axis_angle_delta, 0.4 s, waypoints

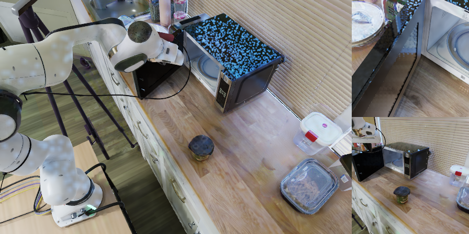R 540 204 289, 42 38 -83, 66 -75 -1, 0. Camera 178 -485 983, 30 49 -82, 85 -53 0

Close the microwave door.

position: 0.5 13.5 0.5; rotation: 0.08 -0.29 -0.95 4.0
